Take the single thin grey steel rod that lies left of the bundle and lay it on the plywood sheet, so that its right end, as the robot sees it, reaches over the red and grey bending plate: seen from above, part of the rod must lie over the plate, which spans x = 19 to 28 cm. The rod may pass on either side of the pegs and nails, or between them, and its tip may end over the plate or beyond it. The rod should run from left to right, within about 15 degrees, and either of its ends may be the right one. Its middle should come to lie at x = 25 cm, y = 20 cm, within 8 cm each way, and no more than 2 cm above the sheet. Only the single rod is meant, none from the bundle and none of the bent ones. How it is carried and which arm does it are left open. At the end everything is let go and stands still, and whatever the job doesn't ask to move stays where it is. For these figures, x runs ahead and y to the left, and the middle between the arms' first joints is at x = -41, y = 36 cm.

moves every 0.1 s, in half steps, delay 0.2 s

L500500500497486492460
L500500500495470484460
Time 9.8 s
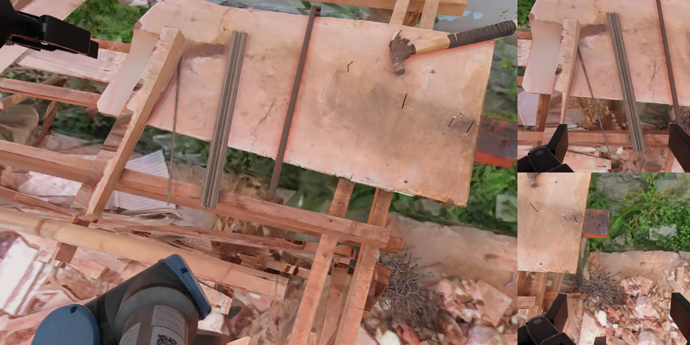C563 R610595291511590543597500474088 L425589345514587548596499474087

L500500500493460478460
L500500500493460478460
L500498500496476487469
L500498500498490495478
L499498502500500500494
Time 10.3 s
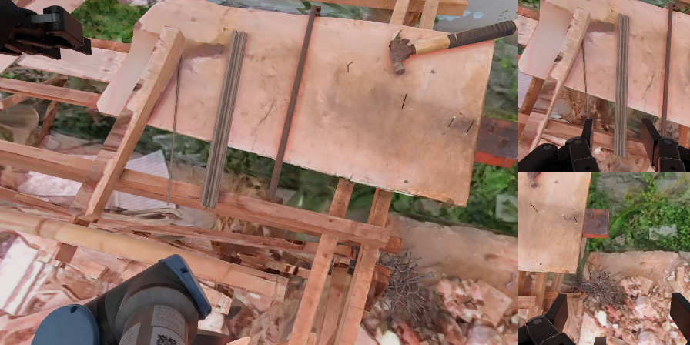C563 R610595291511590543597500474088 L425590345514587547599485498031

hold
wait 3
L496504507
L487520525496500500500
L475548552489500499500
L465578579482498500500
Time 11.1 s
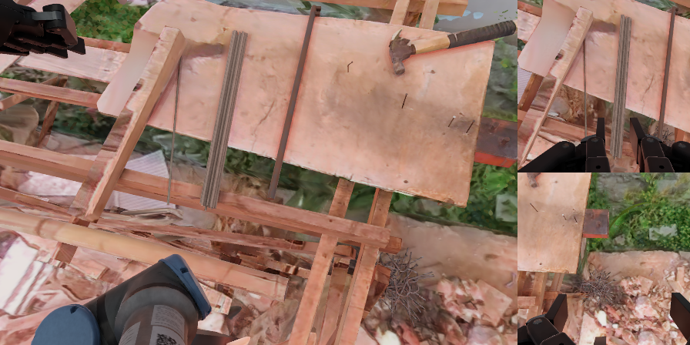C563 R610595291511590543597500474088 L424590347514587547599485498024

L461606599479498501500
L464638612474498502500
L472668618471500503500
L483692615469500507500
L495710604471502508500
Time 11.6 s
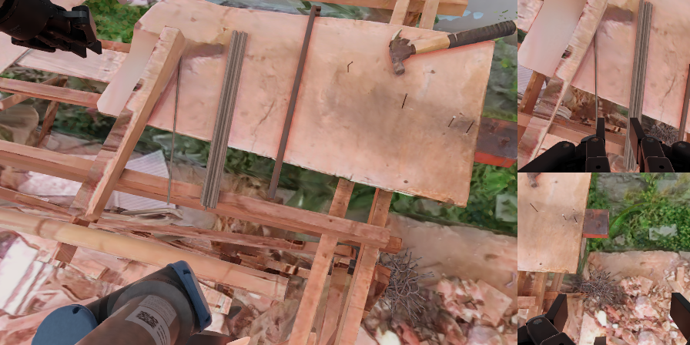C563 R610595291511590543597500474088 L416620372512595529599487502024

L506724587470502509500
L517728567472502510500
L525720547474500511500
L526698527478502511500
L526670511482502509500
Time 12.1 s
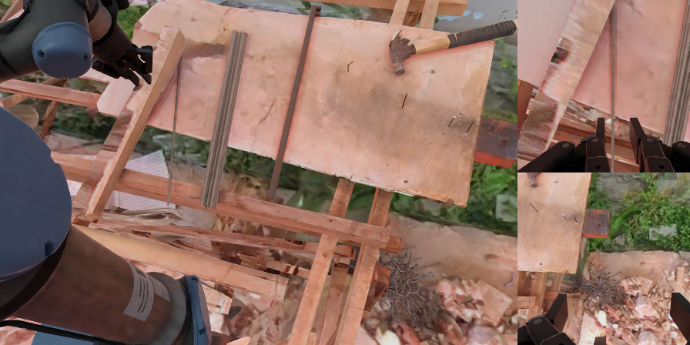C563 R610595291511590543597500474088 L418670389504600508600495503024

L521630502486502506500
L514582498491500504500
L506536497
L501508498
hold
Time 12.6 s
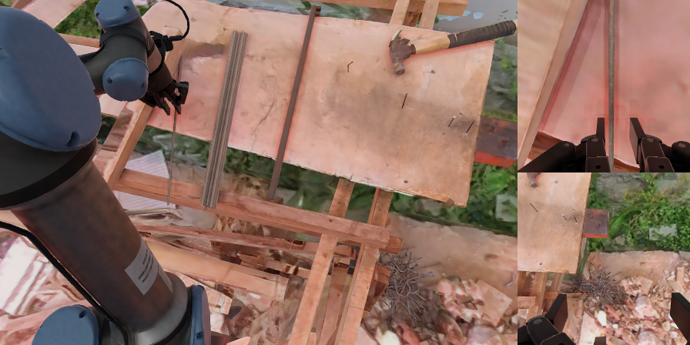C563 R610595291511590543597500474088 L422692390500600500600500502024

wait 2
L500502500
L498504499
L497506501
L496508498
L496508500
L496506500
L497506501
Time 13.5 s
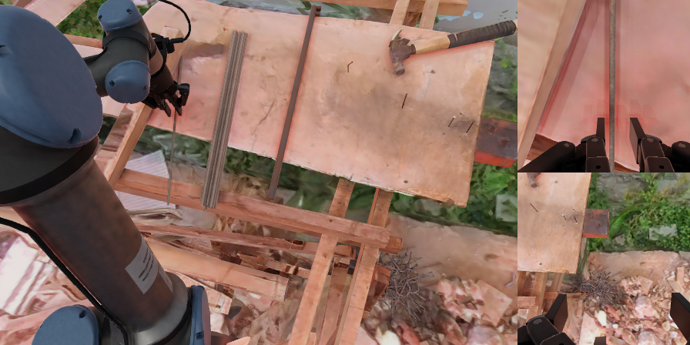C563 R610595291511590543597500474088 L422693390500600500600500502024

L497506501
L497508501
L496508500
L496508498
L496504498
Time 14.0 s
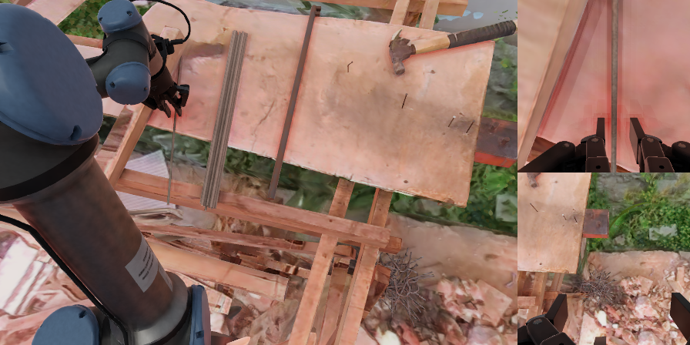C563 R610595291511590543597500474088 L421694390500600500600500502024

L498504499
L498504499
L498506499
L498506499
L500506500
L500504500
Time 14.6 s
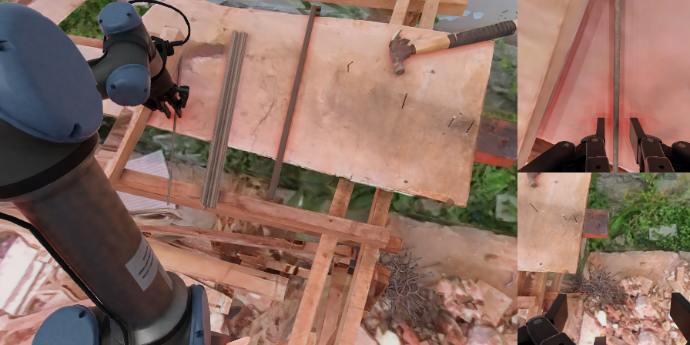C563 R610595291511590543597500474088 L421695390500600500600500502024

L500504500
L500504500
L500506500
L500506500
L500504500
L500504500
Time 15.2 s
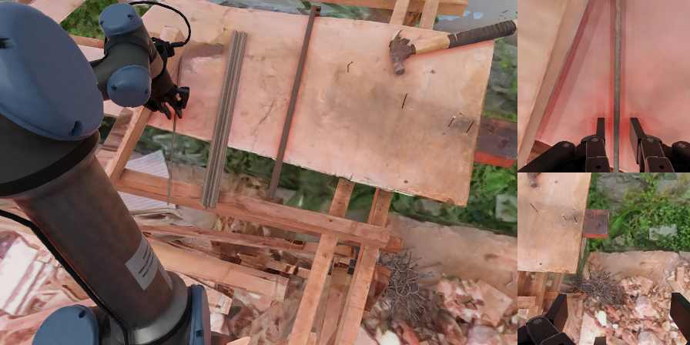C563 R610595291511590543597500474088 L421696390500600500600500502024

hold
L500504500
L500500500
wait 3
L500500500500500500476
L500500500500500500476
L500500500500500500477
L500498500500500500493
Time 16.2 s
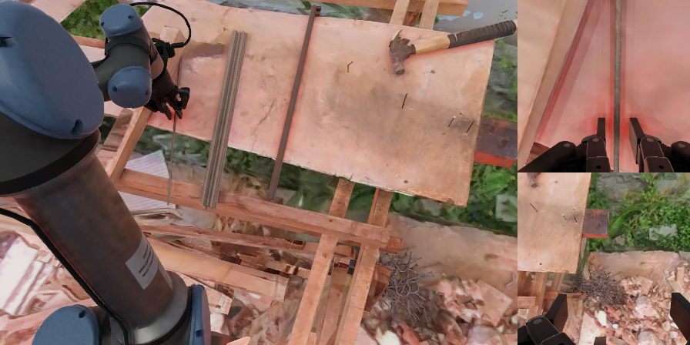C563 R610595291511590543597500474088 L421696390500600500600500502007

L500498500500500500494
L500498500500500500494
L500498500500500500494
hold
L502492501500506500494
L504488500500514500494
L510480498502528501494
L515474497502538501494
